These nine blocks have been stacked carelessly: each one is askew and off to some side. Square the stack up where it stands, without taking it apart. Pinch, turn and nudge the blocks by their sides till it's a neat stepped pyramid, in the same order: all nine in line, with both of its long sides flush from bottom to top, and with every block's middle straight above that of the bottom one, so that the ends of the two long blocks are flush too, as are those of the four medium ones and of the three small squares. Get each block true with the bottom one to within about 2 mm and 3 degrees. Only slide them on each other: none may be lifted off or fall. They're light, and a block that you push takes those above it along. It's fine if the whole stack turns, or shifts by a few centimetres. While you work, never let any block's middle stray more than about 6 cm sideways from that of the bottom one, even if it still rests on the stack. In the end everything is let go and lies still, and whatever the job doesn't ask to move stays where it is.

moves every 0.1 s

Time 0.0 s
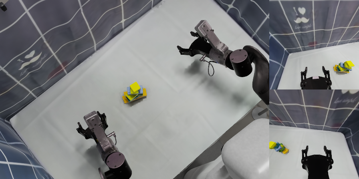C575 R545829387439557555567499574071e642822306 L457829313456557569586503552071e519822203

R497501496500495501476
R493502493500490501476
R491505490500486501484
R488506487500483502500
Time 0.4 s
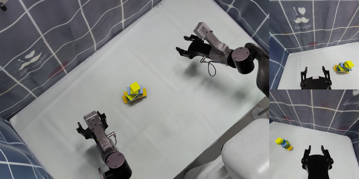C575 R541829383429555544553501585048e648818311 L457829313456557569586503552071e519822203

R488508485500481501500e528479528
R488508485501481501500e523478529
R487507486501481501500
R485507485500481502500
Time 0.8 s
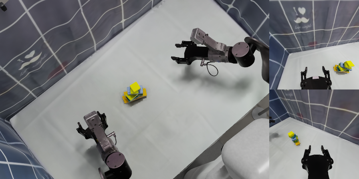C575 R534831375418552522527503596047e656811322 L457829313456557569586503552071e519822203

R484506485501481502500
R483506484501481501500
R482505484500482502500
R481504485500482502500
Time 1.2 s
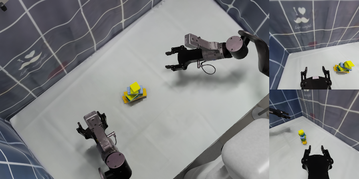C575 R527833367413549498499503600047e654807331 L457829313456557569586503552071e519822203

R480505484501481502500
R479504484501481503500
R478504483500482503500
R478503482500482502500
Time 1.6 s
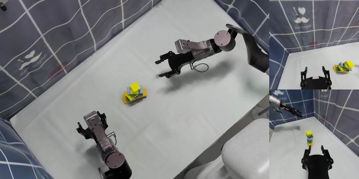C575 R519836359415546473471502596047e646806339 L457829313456557569586503552071e519822203

R485501490500489501500
R487500493501492502500
R487502489500490502500
R487502489500491501500
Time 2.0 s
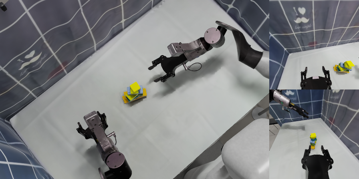C575 R514836355419544461458502591047e638806342 L457829313456557569586503552071e519822203

R489501493500493501500
R493500495500495501500
R494501496500496501500
R494501495500496501500
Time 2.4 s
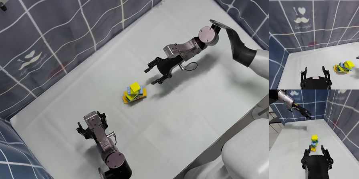C575 R511837352422543455451501587047e633806344 L457829313456557569586503552071e519822203

R494501495500496500500
R494500495500496500500
R494500495500496501500
R495501496500496501500
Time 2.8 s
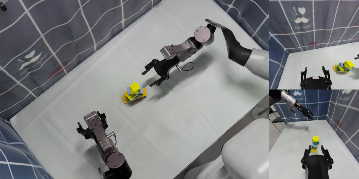C575 R509837350424543451446501584047e629806345 L457829313456557569586503552071e519822203

R497501499e497494506
Re501495506
R501501502
hold
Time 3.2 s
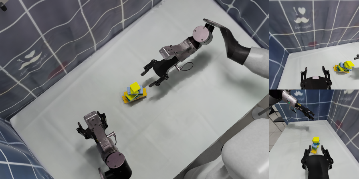C575 R508837350425542450445501583047e628805346 L457829313456557569586503552071e519822203

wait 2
R490501495
R481501490
R485500490
R487500491501500500500
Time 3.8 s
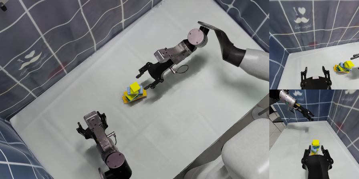C575 R503838347424543450445500584047e625806345 L457829313456557569586503552071e519822203

R487502492
R487500489
R490499493
R491500494
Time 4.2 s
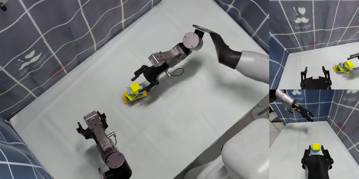C575 R499838345424543451445499584047e622806345 L457829313456557569586503552071e519822203

R492500495
R493500495
R495501496
R497501497500499500484
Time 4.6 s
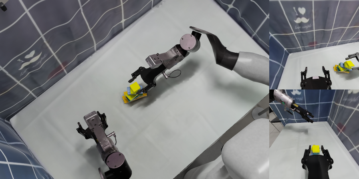C575 R497838343424543451445499584044e620807344 L457829313456557569586503552071e519822203

R499501499500499500484
R499500499500504500490
R499500498500508500500
R501500497500511500500
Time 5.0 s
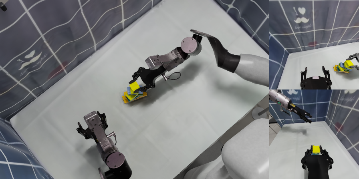C575 R496838343420543457452499588032e623808342 L457829313456557569586503552071e519822203

R502500497500514500500
R502500496499514500500
R502501495499514500500
R501500496500515500500
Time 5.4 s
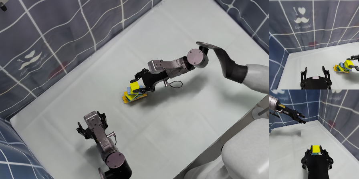C575 R496838344413543476473498596032e629813336 L457829313456557569586503552071e519822203

R501500494499514501500
R501500494499511501500
R501501495499510500500
R500499496499505500500
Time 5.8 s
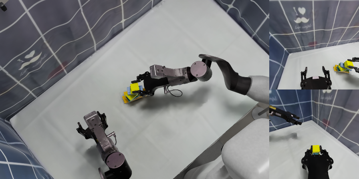C575 R496838343410543491489499599032e632817329 L457829313456557569586503552071e519822203

R500499496e502499500
hold
hold
hold
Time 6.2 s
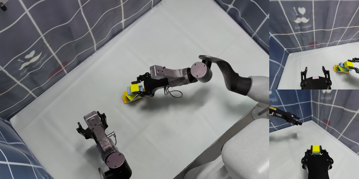C575 R496838342410543491489499599032e632817329 L457829313456557569586503552071e519822203

hold
R498504499500500500511
R497508499500500500511
R496511499500499500507
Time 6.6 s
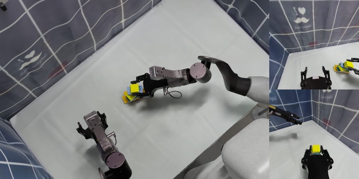C575 R495840342410543490489499599041e632817329 L457829313456557569586503552071e519822203

R497508499
R499504499
hold
R499500499500500500484
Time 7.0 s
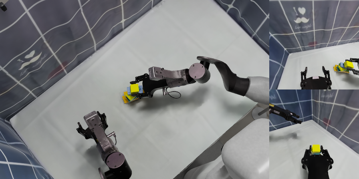C575 R495841342410543490488499599039e632817329 L457829313456557569586503552071e519822203

R499500499500500500484
R501500501500500500489
R503500503
R504500505
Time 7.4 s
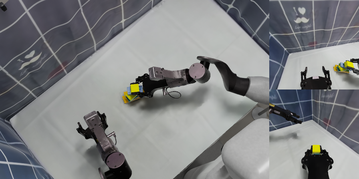C575 R495841342410543490488499599030e632817329 L457829313456557569586503552071e519822203

R504500506
R503500505500500500506
R503500504
R502501503500500499514
